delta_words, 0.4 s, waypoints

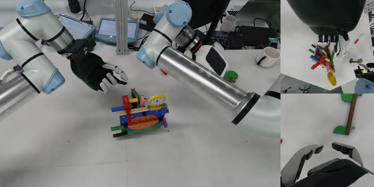R 355 670 524, 14 98 17, 81 -2 -58, 22, tips 24 111 202, 29 145 204, 11 102 144, -14 105 142, -31 108 141. L -28 569 405, 93 4 -36, -5 100 -3, 23, tips -29 102 209, -31 139 211, -15 98 148, 10 103 143, 26 109 141. Camera 804, 4 85 52, 100 -4 0

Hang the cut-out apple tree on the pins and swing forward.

R right 116 down 77 cw 8 tipright 3 open 7t500501500i500499500 L right 0 tipaway 0 open 7t500500500m500500500r500500500l500500500
